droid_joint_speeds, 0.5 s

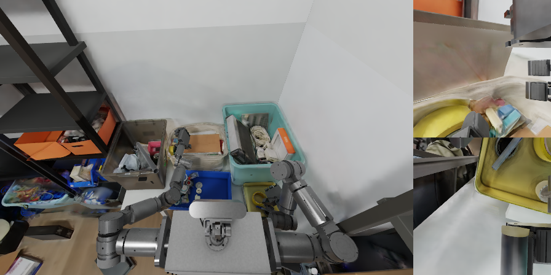R joints 6 110 -59 -130 35 98 136, 278 -380 133, -33 -37 -87, -91 38 19, 111, tips -60 -35 151, -96 -161 147, -73 -181 144, -6 -90 63. L joints -129 -118 -123 42 -119 -12 50, 733 303 221, 12 78 -61, 95 9 30, 68, tips -58 74 135, -70 148 129, -49 176 130, -11 105 33. Camera -111 8 1214, 66 5 -75, 3 -100 -3

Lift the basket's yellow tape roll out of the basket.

[0.08, 0.00, 0.04, -0.04, 0.03, -0.04, 0.00, 0.00, -0.001, 0.008, 0.001, -0.009, -0.013, -0.001, -0.009, -0.013, -0.002, 0.000, 0.000, 0.000, 0.00, 0.00, 0.00, 0.00, 0.00, 0.00, 0.00, 0.46, 0.000, 0.000, 0.000, 0.000, 0.000, 0.000, 0.000, 0.000, 0.000, 0.000, 0.000, 0.000]
